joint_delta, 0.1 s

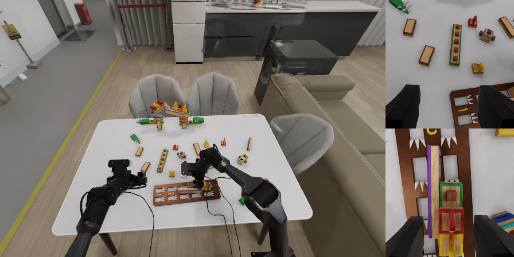R joints 33 118 -95 14 63 -61, 343 -8 99, 0 26 -97, 100 -2 -1, 43. L joints -3 63 -49 -11 36 6, 310 248 238, 70 -15 -70, -12 -99 9, 52. Camera -68 23 907, 69 -3 -72, -5 -100 0

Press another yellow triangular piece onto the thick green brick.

R474466508489510534501 L465549491383429587499
